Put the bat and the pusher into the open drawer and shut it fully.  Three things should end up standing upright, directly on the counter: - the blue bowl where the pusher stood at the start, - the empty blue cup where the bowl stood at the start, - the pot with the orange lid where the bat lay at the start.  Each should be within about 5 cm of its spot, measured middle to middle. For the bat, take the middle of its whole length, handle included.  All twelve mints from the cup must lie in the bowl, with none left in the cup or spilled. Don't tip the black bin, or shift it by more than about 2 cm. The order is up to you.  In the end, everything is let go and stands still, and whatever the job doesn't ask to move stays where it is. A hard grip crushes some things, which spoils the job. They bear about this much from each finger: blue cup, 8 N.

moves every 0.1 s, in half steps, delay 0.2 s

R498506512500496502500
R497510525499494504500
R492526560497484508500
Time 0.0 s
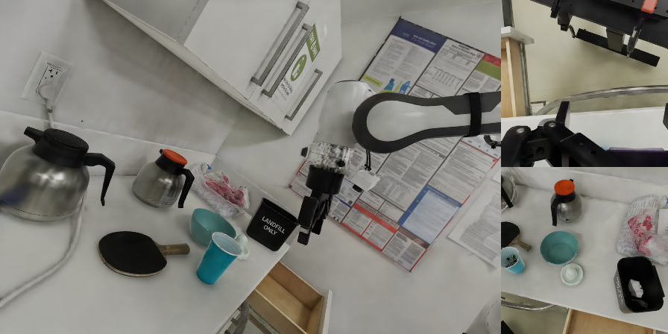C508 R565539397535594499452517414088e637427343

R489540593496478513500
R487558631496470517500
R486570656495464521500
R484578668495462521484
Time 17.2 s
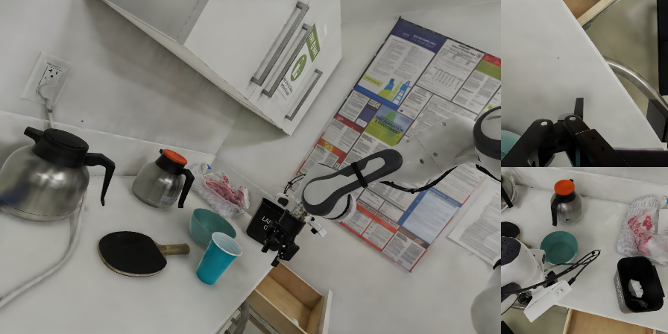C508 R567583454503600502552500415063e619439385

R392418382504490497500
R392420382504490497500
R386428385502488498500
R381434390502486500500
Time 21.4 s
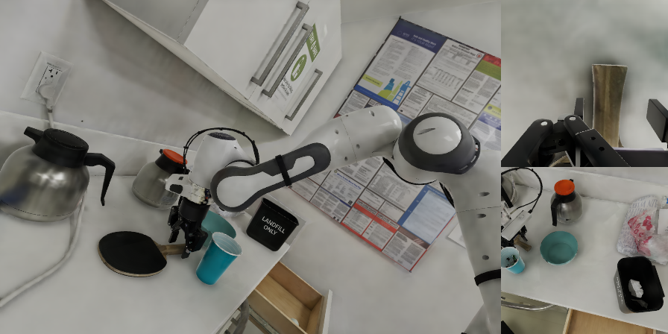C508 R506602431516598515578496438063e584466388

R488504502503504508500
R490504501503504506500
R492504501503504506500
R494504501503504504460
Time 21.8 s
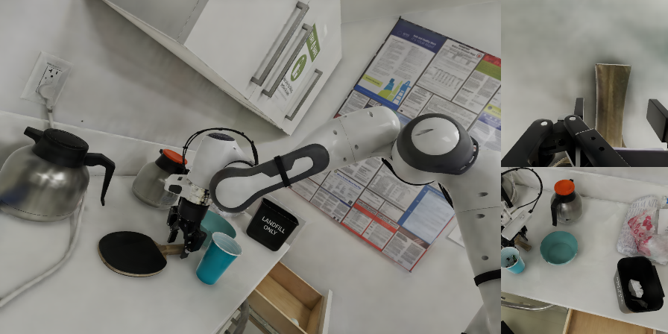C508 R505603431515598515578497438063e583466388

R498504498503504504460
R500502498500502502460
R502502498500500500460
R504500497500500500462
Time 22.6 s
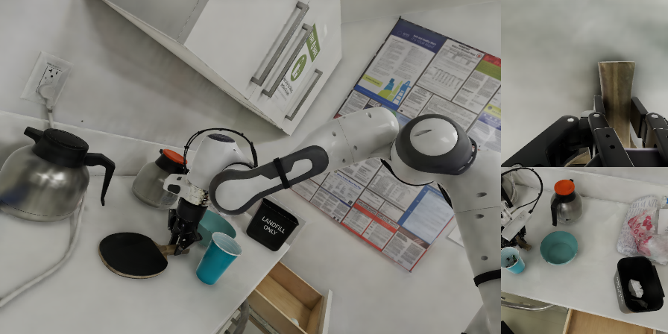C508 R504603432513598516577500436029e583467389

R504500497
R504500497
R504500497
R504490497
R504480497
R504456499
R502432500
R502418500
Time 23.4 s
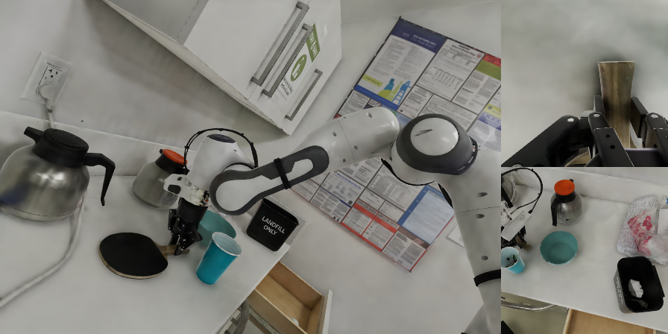C508 R504603431513598516577500436029e583466388

R504414497
R507428493
R507444491495500497490
R508462489493500497490
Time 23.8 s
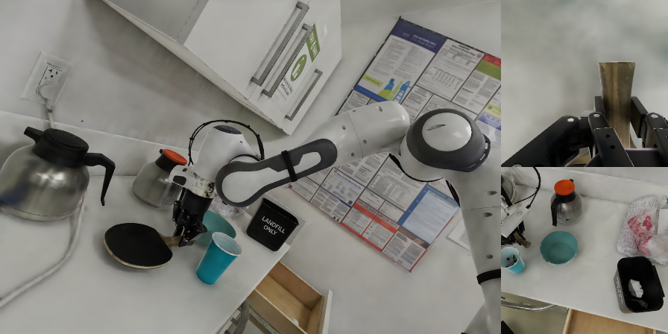C508 R503594433512597519577503436029e585462387

R506474489492500497490
R506478489492500497490
R505480491492500497490
R505478491492500497490
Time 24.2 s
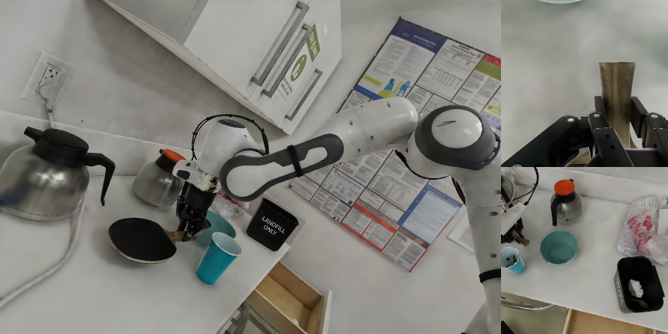C508 R504592433512597519577503436029e587460386

R503478492492500497490
R501480494493500497490
R500484498
R498492500
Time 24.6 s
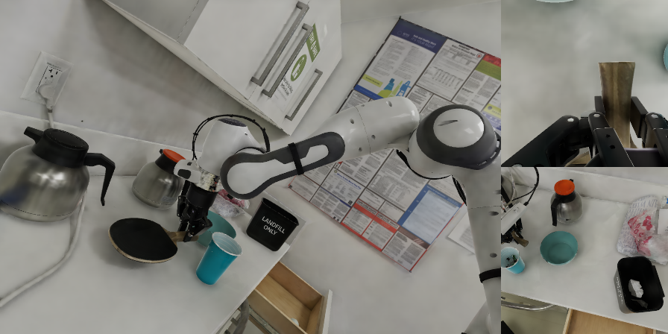C508 R505591431513598517577501436029e587459386

R496500501
R496504503
R494506503
R494506503
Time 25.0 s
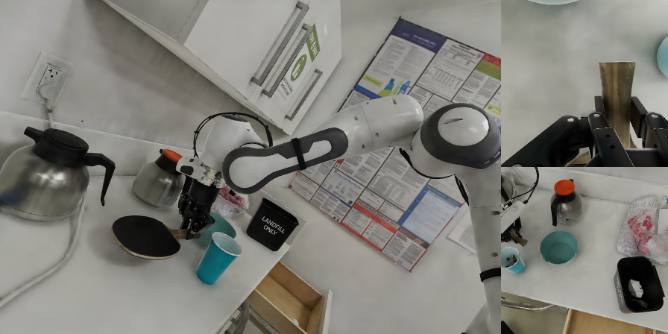C508 R505589431514598516577499436029e588458386

R494506503
R494506503
R496506503
R496506501
R498504500
hold
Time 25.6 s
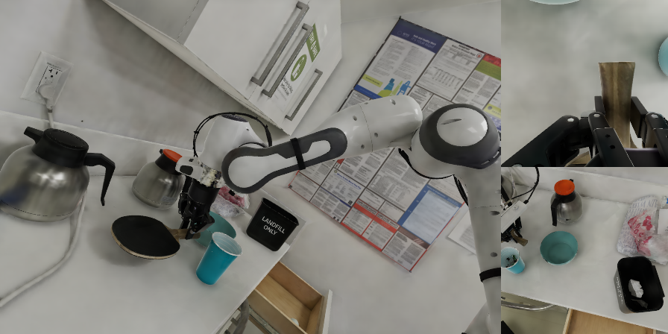C508 R504589431514598516577500436029e588458386

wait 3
R507488505
R512478510
R528450528500502500490
R547422546500506500490
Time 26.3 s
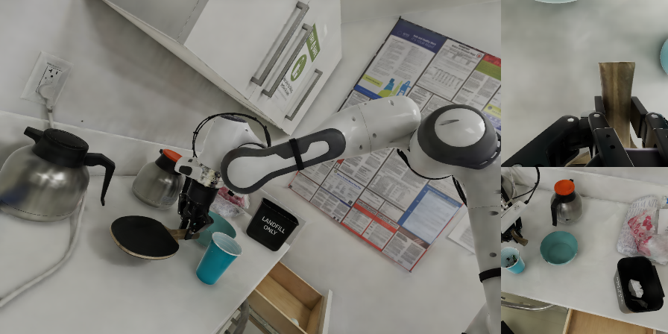C508 R504590432514598516577499436029e588458386

R572388564500508500490
R589366574500510502490
R616366574500510502490
R635376569500510500490
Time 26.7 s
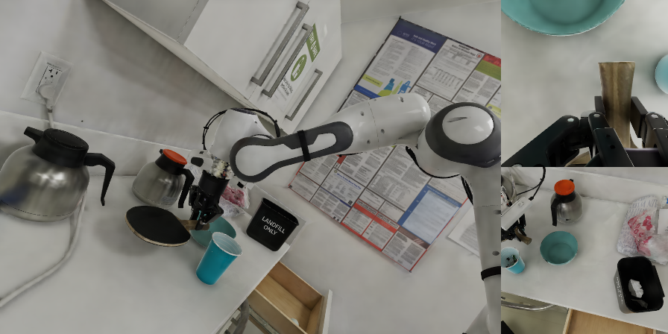C508 R508580440514598515575499434029e592455386

R656404560500510500490
R669426554500510500490
R681456547500510500490
R688474544500510500490
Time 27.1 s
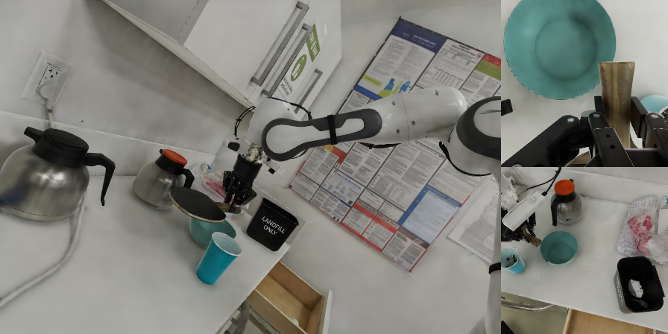C508 R525563454515598515571500430029e604445384

R688494540502510502490
R685508536503510504490
R682522530503508504490
R682530526503508506490
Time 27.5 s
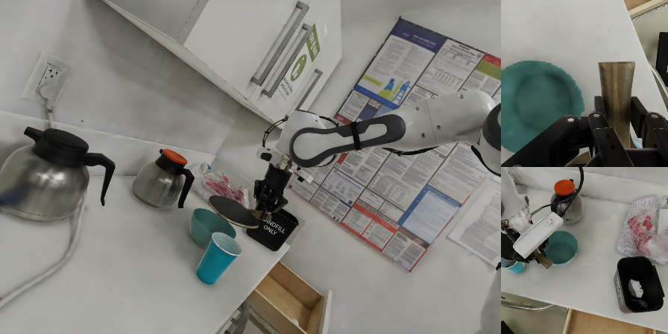C508 R551559464517598513567498426029e615439382

R677538523503506506490
R677544521505506505490
R673548520505506505490
R671552520505506503490
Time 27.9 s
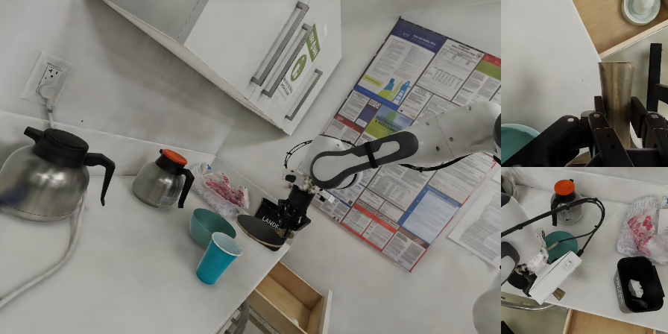C508 R577565471518598511564497423029e622436381

R669554524505504503490
R668556528506504501490
R665562535506504501490
R662568541506504501490
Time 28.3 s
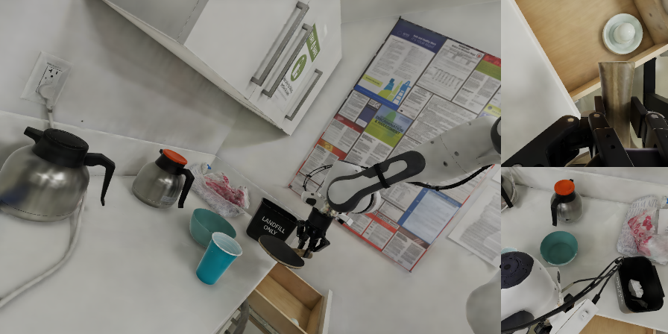C508 R606574476517598510560498420029e628437385

R657572550504504501490
R654574557504504501490
R648574574504506501490
R640574591504508501490
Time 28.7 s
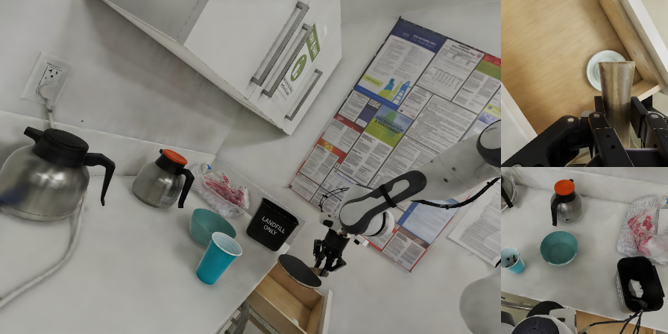C508 R631583482517598510557498418029e634441392

R621572610504508501490
R603572625504510501490
R569572642504510501490
R542574652504510501490
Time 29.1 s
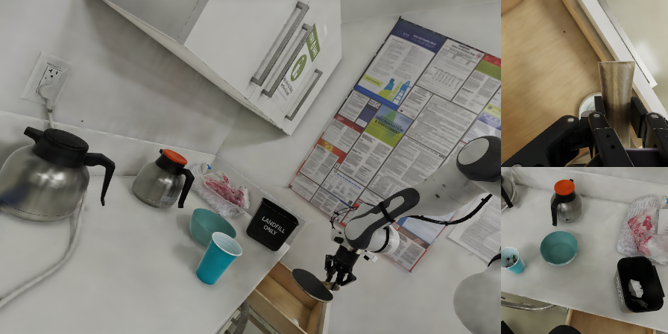C508 R650591493518598509554498416029e639448402

R517588647502510502490
R502604641500510502490
R497620618500508502490
R494630600500508502490
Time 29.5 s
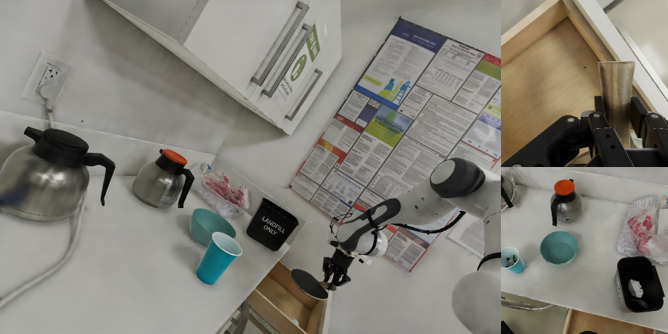C508 R657601512519598510550499413029e641463415

R493638576502508502490
R491640562502508502490
R488634546502506500490
R485628538502506500490
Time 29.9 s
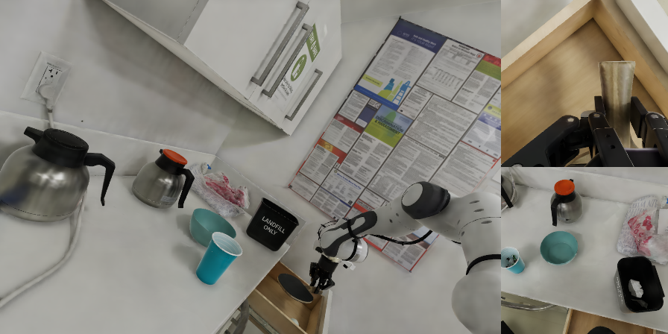C508 R655619524518598509549499413029e641483425

R486608532504506499490
R488590528504506499490
R492564525504506499490
R495544523504506499490
